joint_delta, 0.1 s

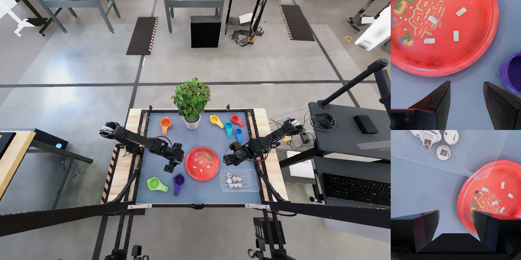R joints 27 76 65 -65 6 99, -106 -214 175, -1 26 -97, -30 92 25, 44. L joints -17 86 59 -37 0 0, -102 123 134, -13 -45 -89, -96 29 0, 30. Camera -301 19 1035, 43 0 -90, 0 -100 0

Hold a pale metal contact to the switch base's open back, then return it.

R479462478523511437501 L500500500500500500501
